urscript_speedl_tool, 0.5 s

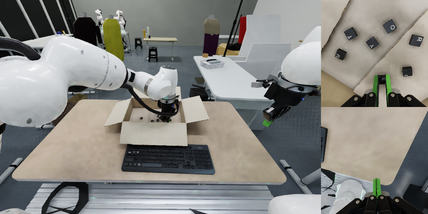R 452 361 366, 0 100 0, 94 0 34, 0. L 45 541 549, 0 100 0, 75 0 66, 14. Camera 574, 1 61 79, 100 -2 0

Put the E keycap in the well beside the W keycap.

speedl(in_tool([0.000, 0.000, 0.000, 0.00, 0.00, 0.00]), a=5) # right
rq_move(254) # right
speedl(in_tool([-0.028, -0.095, -0.191, -0.03, 0.02, -0.50]), a=5) # left
rq_move(255) # left
